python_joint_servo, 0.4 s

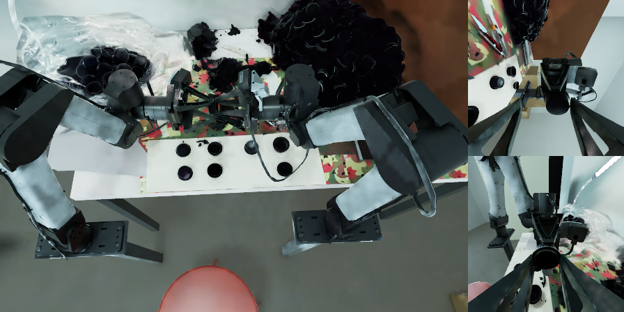R joints 24 91 27 55 -60 -9, 253 -39 168, 10 99 -9, 99 -10 1, 39. L joints -29 110 37 72 66 -90, 259 -11 153, -9 -100 -1, 2 -1 100, 73. Camera -103 -55 719, 39 -2 -92, -5 -100 0
right.servo_j([0.422, 1.589, 0.465, 0.956, -1.046, -0.156])
right.gripper.move(0.039)
left.servo_j([-0.509, 1.928, 0.651, 1.251, 1.152, -1.567])
left.gripper.move(0.073)

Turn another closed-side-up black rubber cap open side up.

right.servo_j([0.420, 1.286, 0.575, -0.063, -0.849, -0.559])
right.gripper.move(0.035)
left.servo_j([-0.456, 1.894, 0.607, 1.251, 1.197, -1.571])
left.gripper.move(0.074)
